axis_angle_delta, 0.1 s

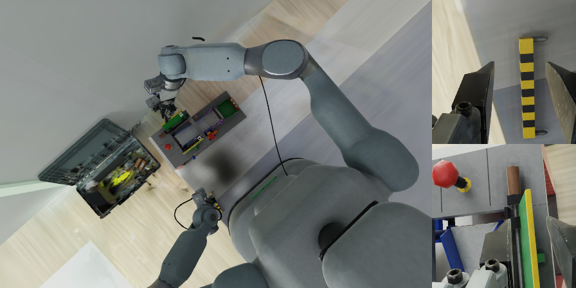R 558 116 326, -17 51 -84, 97 -8 -25, 25. L 173 238 112, 7 -4 -100, -26 -97 2, 32. Camera 294 68 1283, 4 -4 -100, -68 -74 0

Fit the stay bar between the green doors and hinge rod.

right position: 0.0 0.0 0.0; rotation: -0.44 -0.90 0.07 0.1; gripper: 2.6
left position: -1.0 0.2 -1.1; rotation: 0.49 0.67 0.55 2.7; gripper: 3.2
